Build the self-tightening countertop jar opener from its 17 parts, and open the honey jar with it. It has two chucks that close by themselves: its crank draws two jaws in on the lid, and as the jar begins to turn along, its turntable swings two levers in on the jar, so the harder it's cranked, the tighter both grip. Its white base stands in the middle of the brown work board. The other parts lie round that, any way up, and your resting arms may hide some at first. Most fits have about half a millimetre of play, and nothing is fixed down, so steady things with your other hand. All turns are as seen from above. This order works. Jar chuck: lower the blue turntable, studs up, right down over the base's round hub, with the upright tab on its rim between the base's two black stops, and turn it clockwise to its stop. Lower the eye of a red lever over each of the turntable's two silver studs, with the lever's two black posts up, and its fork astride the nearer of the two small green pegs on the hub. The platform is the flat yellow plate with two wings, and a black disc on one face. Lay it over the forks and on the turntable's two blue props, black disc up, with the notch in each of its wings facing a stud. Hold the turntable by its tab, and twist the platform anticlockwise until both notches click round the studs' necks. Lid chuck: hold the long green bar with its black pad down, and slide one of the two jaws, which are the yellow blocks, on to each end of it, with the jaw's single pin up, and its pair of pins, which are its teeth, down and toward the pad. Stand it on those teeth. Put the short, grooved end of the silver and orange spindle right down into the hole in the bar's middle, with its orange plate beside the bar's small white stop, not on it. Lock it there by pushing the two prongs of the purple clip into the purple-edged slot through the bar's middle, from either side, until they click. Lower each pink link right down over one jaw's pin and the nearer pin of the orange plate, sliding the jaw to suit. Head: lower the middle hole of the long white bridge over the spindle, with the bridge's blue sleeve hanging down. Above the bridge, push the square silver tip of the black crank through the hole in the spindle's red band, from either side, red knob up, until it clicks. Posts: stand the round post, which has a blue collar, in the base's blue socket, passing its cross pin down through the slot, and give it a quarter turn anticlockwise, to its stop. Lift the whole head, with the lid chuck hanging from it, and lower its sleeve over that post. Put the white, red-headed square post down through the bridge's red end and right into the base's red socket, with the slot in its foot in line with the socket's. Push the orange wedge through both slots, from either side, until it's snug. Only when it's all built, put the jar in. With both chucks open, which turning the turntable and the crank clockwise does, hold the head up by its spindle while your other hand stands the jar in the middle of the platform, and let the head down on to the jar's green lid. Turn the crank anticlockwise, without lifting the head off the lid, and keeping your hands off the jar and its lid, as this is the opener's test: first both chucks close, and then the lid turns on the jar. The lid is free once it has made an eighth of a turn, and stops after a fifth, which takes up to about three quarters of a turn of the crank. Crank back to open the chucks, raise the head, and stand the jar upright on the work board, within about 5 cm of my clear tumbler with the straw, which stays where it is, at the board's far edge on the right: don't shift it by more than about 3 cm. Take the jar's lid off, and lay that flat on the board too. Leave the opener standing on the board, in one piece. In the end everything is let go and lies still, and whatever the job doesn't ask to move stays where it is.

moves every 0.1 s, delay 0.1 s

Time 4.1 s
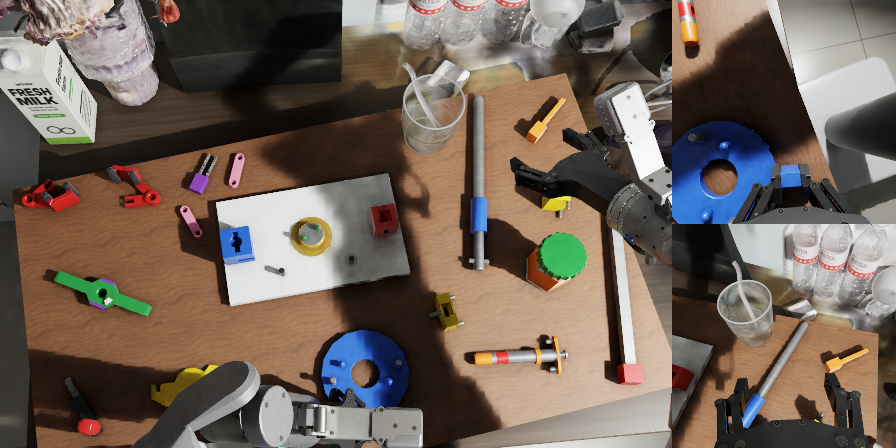C572 R560705345457558569586503551072e590697225 L508741262549587499496501400017e409678221

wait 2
L500492500
L500483500
L497472510500504498490
L493466519500507497490
L482469542501507497490
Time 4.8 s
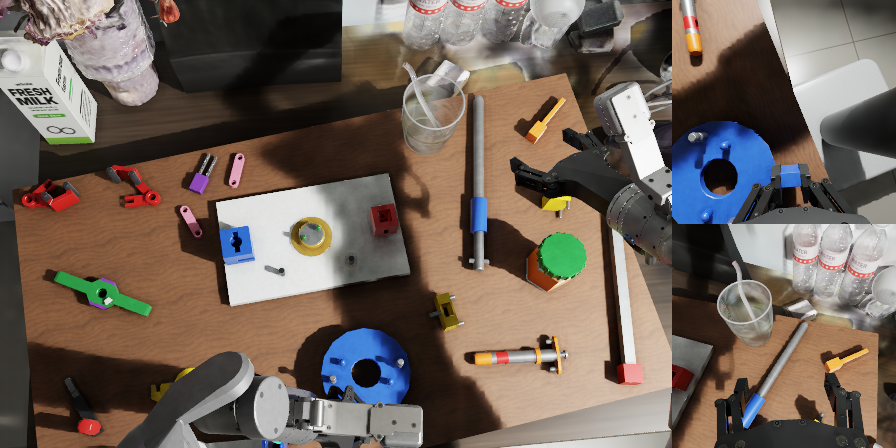C572 R560705345457558569586503551072e590697225 L507733263550586495492499400017e408675224

L474474557501507496490
L468481567501505497490
L469485566500505498490e502470532
L471489566500506497490e508470536
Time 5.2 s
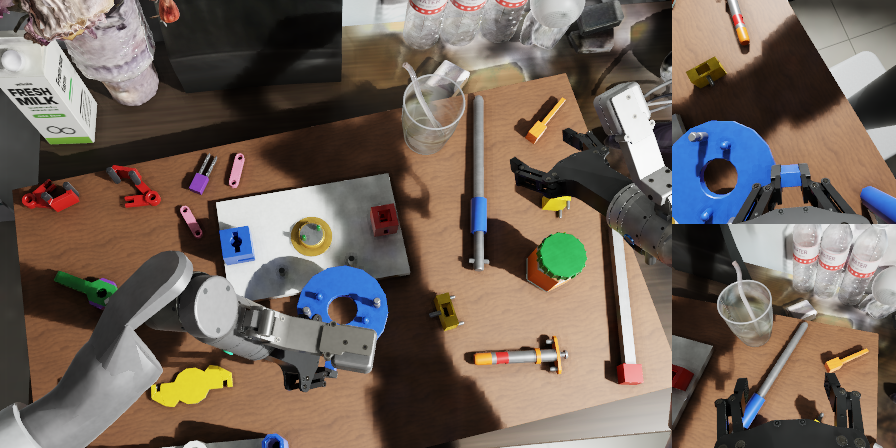C572 R560705345457558569586503551072e590697225 L497724283554583489481499402017e407667233

L469494567501507498490
L475504555499507498490
L482512543499507497490
L489518523499504498490
